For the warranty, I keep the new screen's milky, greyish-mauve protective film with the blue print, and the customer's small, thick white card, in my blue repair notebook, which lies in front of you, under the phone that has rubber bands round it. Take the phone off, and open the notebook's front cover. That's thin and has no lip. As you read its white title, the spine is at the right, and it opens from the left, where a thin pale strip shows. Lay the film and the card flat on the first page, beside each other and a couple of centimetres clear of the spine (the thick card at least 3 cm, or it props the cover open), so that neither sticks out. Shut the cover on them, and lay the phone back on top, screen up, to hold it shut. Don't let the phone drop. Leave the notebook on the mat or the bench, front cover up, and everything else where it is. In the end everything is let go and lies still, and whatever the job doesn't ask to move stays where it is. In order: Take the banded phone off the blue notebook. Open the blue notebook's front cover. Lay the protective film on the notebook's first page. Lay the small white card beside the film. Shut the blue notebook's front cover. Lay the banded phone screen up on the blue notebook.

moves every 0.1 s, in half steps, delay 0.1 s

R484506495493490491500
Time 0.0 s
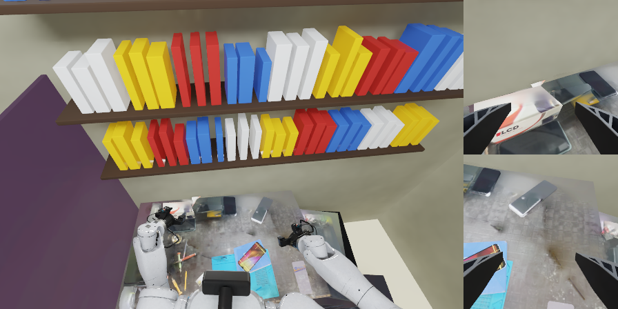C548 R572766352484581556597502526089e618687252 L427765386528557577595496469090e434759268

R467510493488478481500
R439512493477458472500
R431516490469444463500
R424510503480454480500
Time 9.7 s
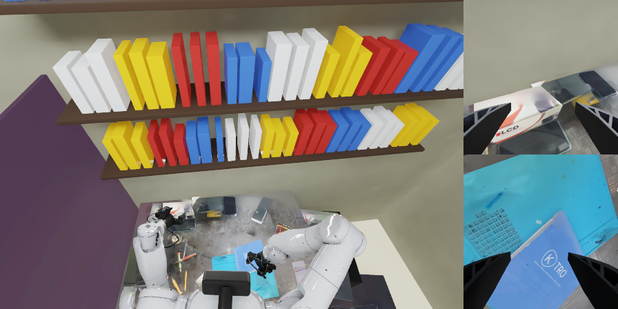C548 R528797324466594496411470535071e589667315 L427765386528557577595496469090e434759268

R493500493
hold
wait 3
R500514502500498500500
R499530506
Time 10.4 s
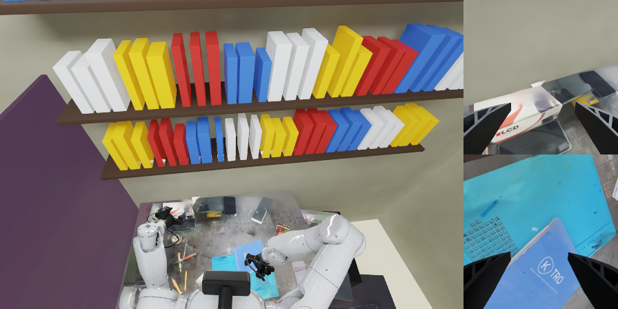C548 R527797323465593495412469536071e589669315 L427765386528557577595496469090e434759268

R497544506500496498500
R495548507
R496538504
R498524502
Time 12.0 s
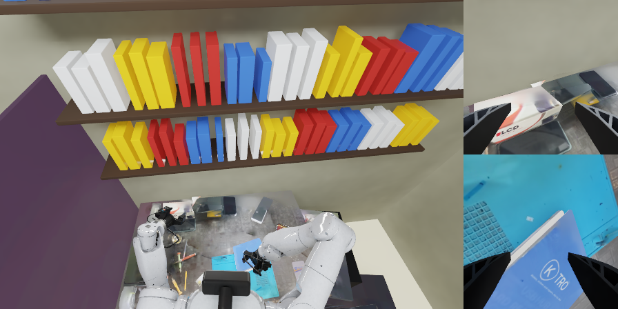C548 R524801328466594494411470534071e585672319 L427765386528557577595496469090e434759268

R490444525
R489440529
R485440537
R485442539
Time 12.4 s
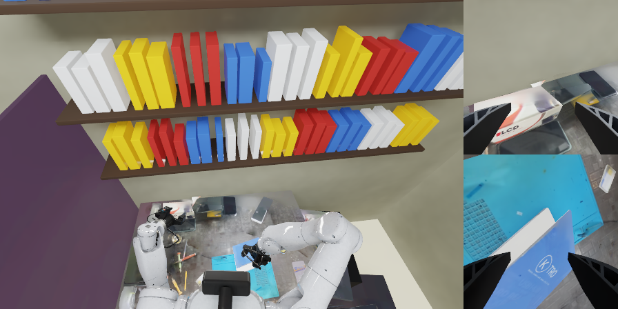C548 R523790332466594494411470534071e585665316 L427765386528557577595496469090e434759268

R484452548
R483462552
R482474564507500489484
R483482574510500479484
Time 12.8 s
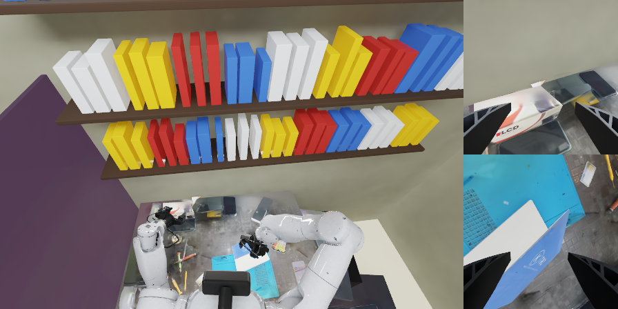C548 R520782341467594495411471535068e582660316 L427765386528557577595496469090e434759268

R481488578509500469476
R481496580507500463484
R482504568506498459491
R487510557506498457500
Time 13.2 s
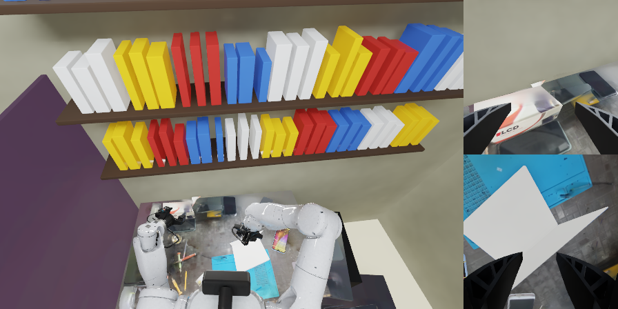C548 R517780357490599500407491535042e566658322 L427765386528557577595496469090e434759268

R485514562505498461514e403534533
R481516576505498463514e406552531
R481524578503498468529
R480532572501498472522
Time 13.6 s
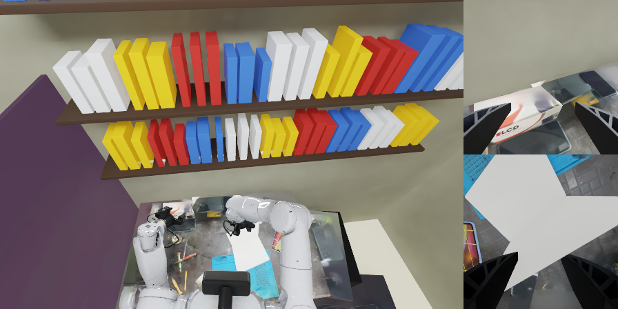C548 R516783370518598503407516534058e546666328 L427765386528557577595496469090e434759268

R486544564506498473522
R485550556508498477512
R486554541506498481510
R487552535507498485505
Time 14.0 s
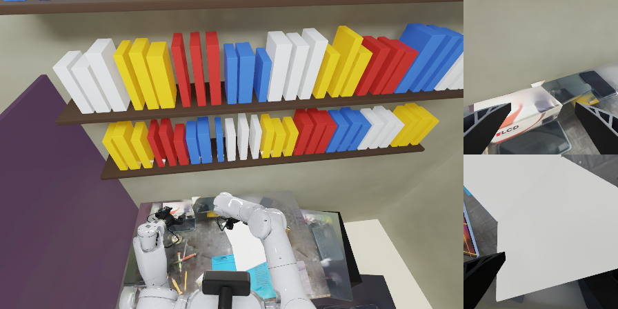C548 R513792382535593506411531534085e531682331 L427765386528557577595496469090e434759268

R490546523503498492500
R491542515
R497528512e497552494
R497518512e499544494
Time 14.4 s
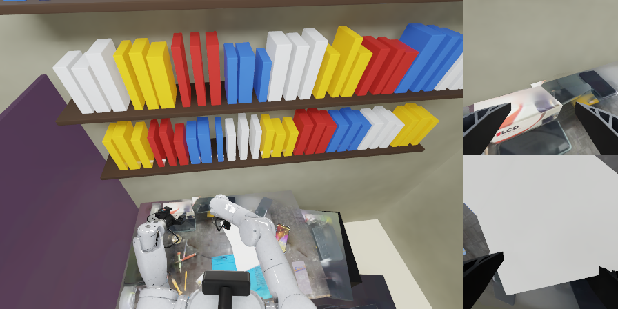C548 R511801387540591508413535534088e524696329 L427765386528557577595496469090e434759268

R495512510502502502500
R495506514
R490502519506498501500
R492500523508498501500e498514496
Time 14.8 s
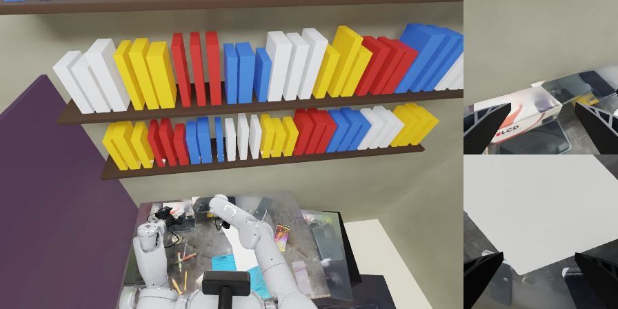C548 R510803390539591509413534535088e524702328 L427765386528557577595496469090e434759268

R495498514
hold
hold
hold
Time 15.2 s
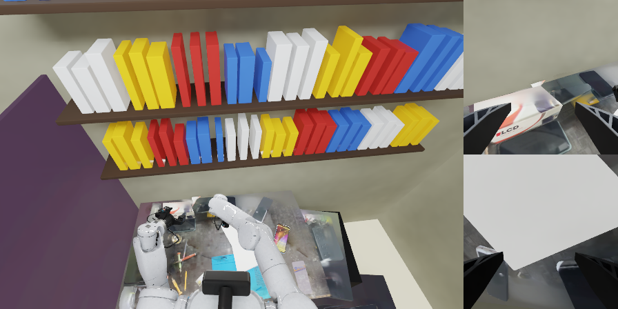C548 R509803392539591512412532536088e523703328 L427765386528557577595496469090e434759268

hold
R506480497500500500494
R508460495500500500494
R538454471498498504500
R565464440495494507500
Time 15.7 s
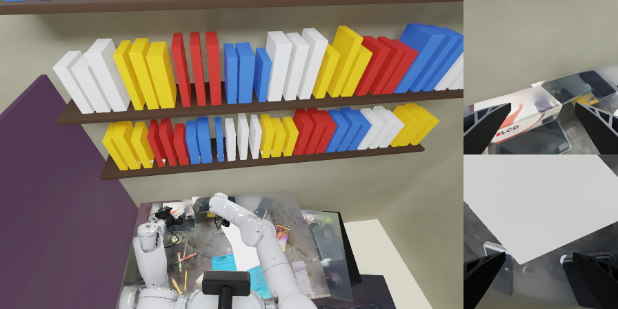C548 R510798391538591513412532535083e528696330 L427765386528557577595496469090e434759268

R589480420491490507500
R591494414491488507500
R596500409491488509500
R598500411491488511500e611446482
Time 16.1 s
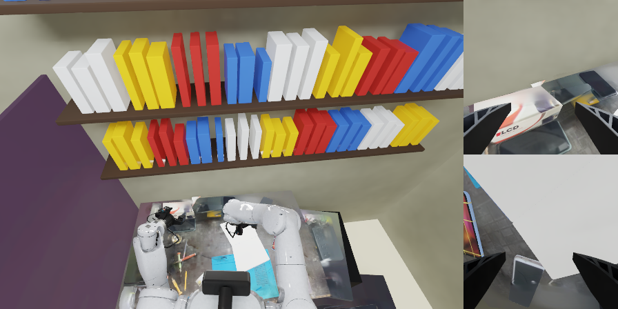C548 R526795376532594511408528527083e547678331 L427765386528557577595496469090e434759268

R598500411489488511500e610454472
R594502409489488513500
R594500409491486513500
R596500409491486513500
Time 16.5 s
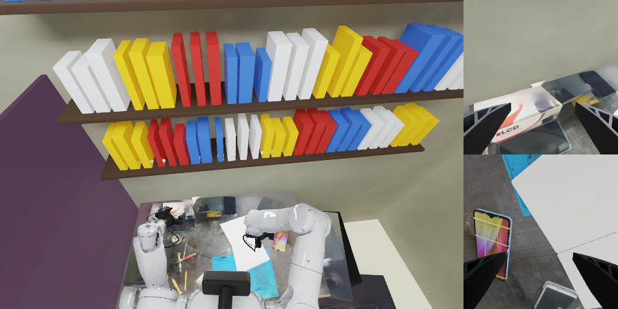C548 R545795359523597509403521516083e568668326 L427765386528557577595496469090e434759268

R594502407489486513500
R594502407489486513500
R594502409491488513500
R594500409493488513500
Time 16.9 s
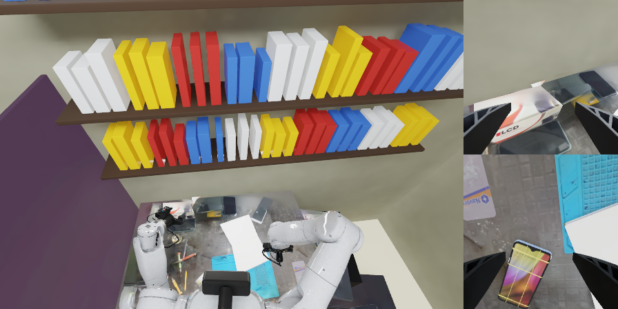C548 R564795342512599505401512502083e586662314 L427765386528557577595496469090e434759268

R592502407493490513500
R592502407493492513500
R583502418495492510500
R576502427497494506500
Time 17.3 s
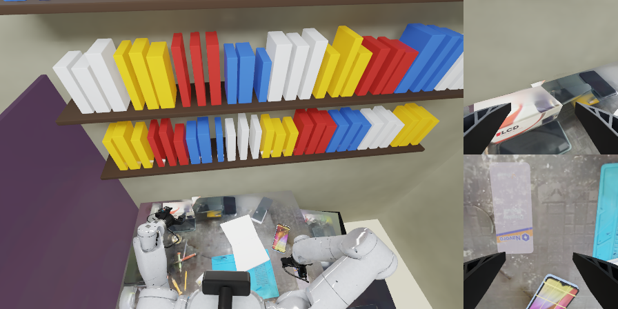C548 R582795324503600502400503492083e599658298 L427765386528557577595496469090e434759268

R555500445
R541500460498500502500
R518500480
R509500493
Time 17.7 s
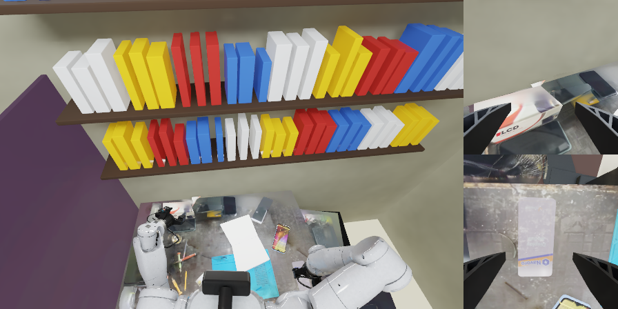C548 R592796314500600500401500489083e602655291 L427765386528557577595496469090e434759268

hold
hold
R500516504
R502530504500502500500
R502552502500504500500
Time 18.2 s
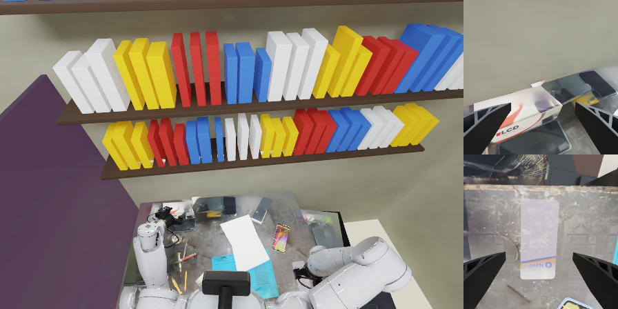C548 R593797314500600500401500490083e603657292 L427765386528557577595496469090e434759268

R500566504
R500556500
R500540500
R500526502
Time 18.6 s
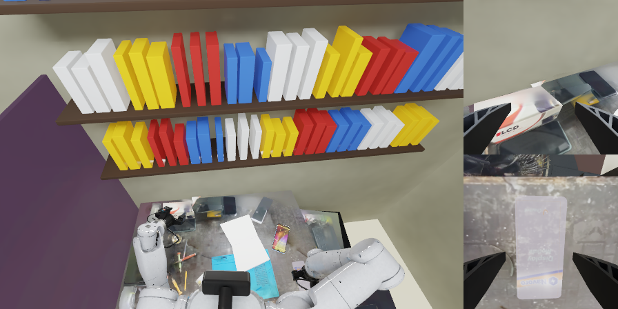C548 R593808315500600500400500491083e606667294 L427765386528557577595496469090e434759268

R498518500
R500508502
R500504500
hold
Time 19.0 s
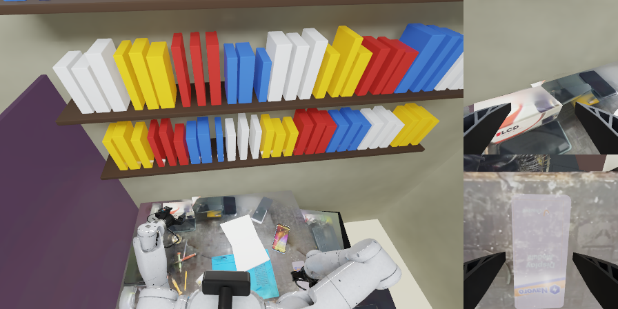C548 R593811315500600500400500491083e607670295 L427765386528557577595496469090e434759268

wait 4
R500502500
R500500500
hold
R500498500
R500496498
hold
R500498498500500500476
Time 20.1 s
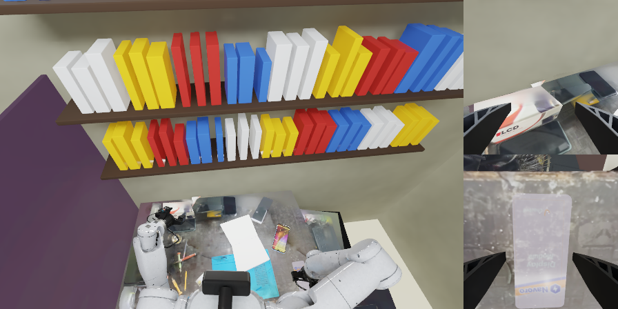C548 R593811315500600501400500491082e607670295 L427765386528557577595496469090e434759268

R500500500500500500476
R500500500500500500485
hold
hold
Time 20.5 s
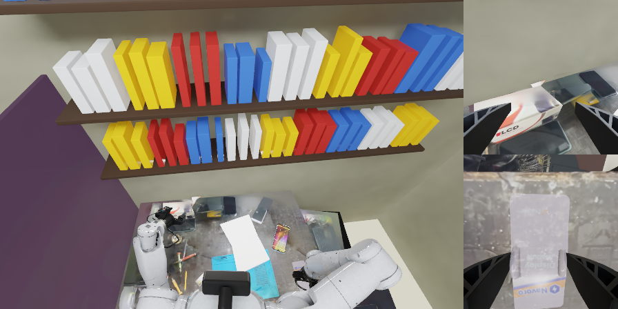C548 R593811315500600501400500491062e607670295 L427765386528557577595496469090e434759268

hold
R500500500500500500507
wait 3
R500490500
R500482500
R494458503498502500500
R490440503498506500500
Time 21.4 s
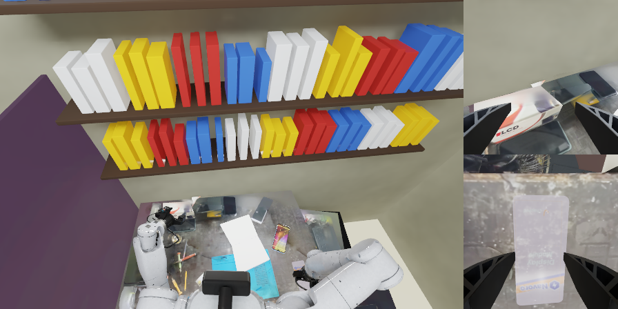C548 R593808315500600500400500492060e606667294 L427765386528557577595496469090e434759268

R458436522500522500500
R427442533500538500500
R396466548502546500500
R384490553502554500500
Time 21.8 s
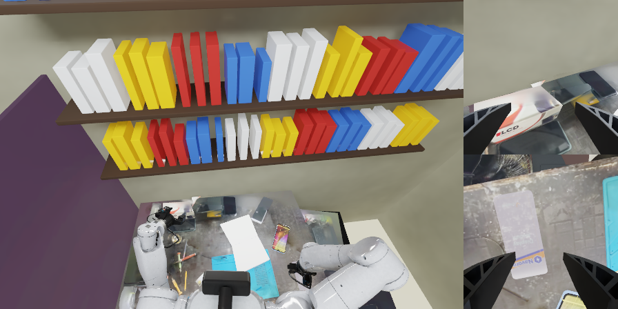C548 R583797319501600500401501514059e603661294 L427765386528557577595496469090e434759268

R376502549500558504500
R378504551500562504500
R382502553500562502500
R380502553500560502500
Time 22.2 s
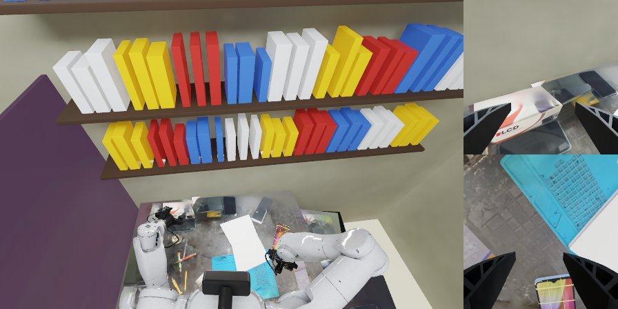C548 R560797329501600500418501557059e599669304 L427765386528557577595496469090e434759268

R380502553500556502500
R380502553500554500500
R394502546500544500500
R405502541500534502500
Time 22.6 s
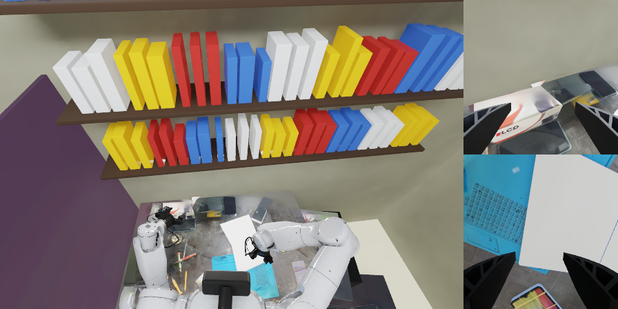C548 R538797339501600499449501586059e589678318 L427765386528557577595496469090e434759268

R430502530500524502500
R450500523502514502500
R475500510500506500500
R490500503
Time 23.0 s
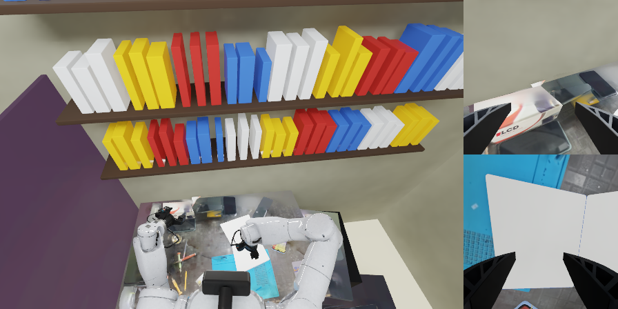C548 R525798345500600500463500593059e581683323 L427765386528557577595496469090e434759268

hold
hold
hold
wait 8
R521500490500492500521
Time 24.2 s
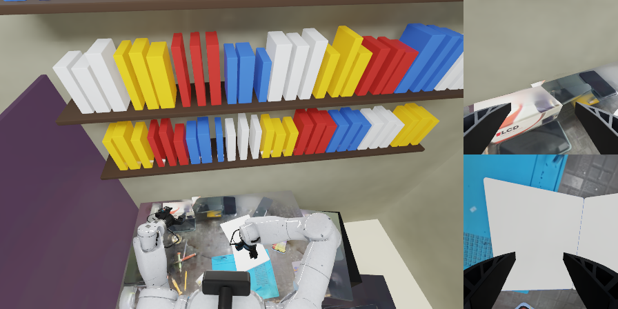C548 R525798345500600499463501593059e581683323 L427765386528557577595496469090e434759268

R543500482500484500521
R583498466500468500513
R608498454500452500500
R626498445500442498500
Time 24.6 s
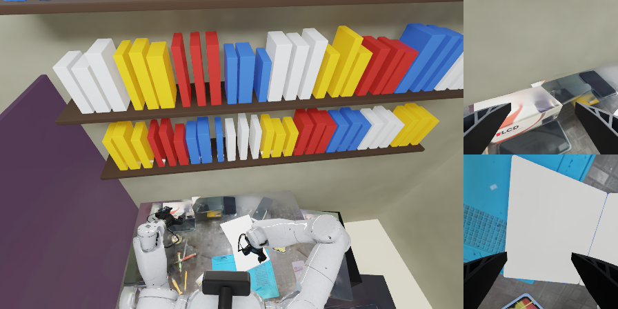C548 R535798341499600500445500584079e587679319 L427765386528557577595496469090e434759268

R627498442500434498500
R627498440500432498500
R625498441498430500500
R625498441498432500500
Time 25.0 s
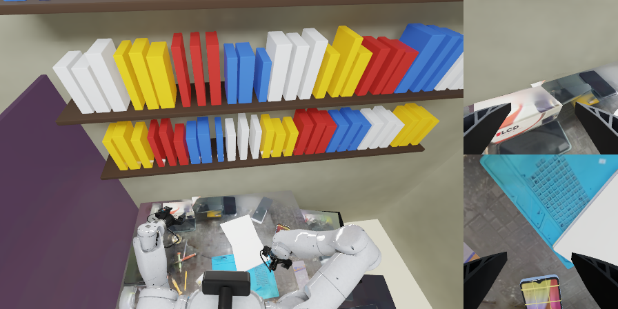C548 R560797330500600500411500545080e599669304 L427765386528557577595496469090e434759268

R627498442500436500500
R615498443498448500500
R604500448498458498500
R577500465500472498500
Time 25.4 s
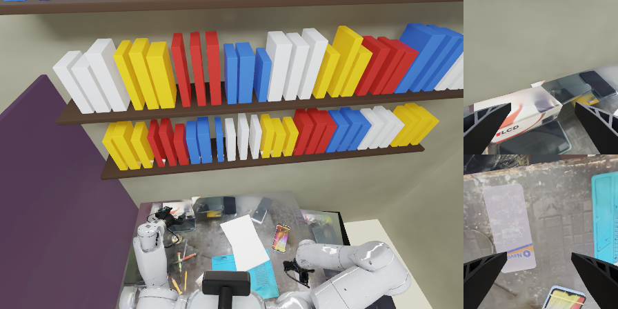C548 R584797319499600500400499501080e606662290 L427765386528557577595496469090e434759268

R556498473500484498500
R529498489500492500500
R512500497
hold
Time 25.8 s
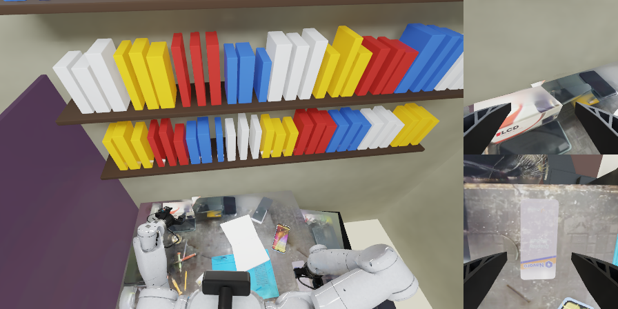C548 R593797315500600499401500490080e606658287 L427765386528557577595496469090e434759268

hold
hold
R500524500
R502546500500502500500
R500558500
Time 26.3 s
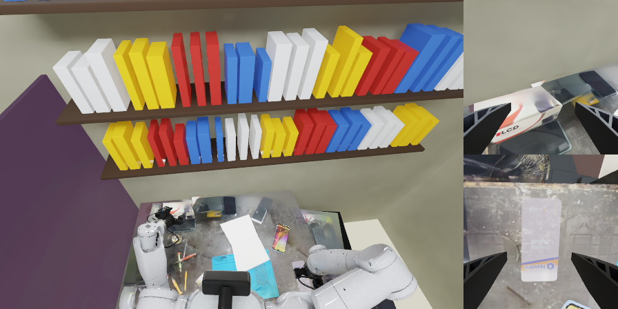C548 R593800315500600499401500489080e606661288 L427765386528557577595496469090e434759268

R498562502
R496546500
R498528500
R498512502
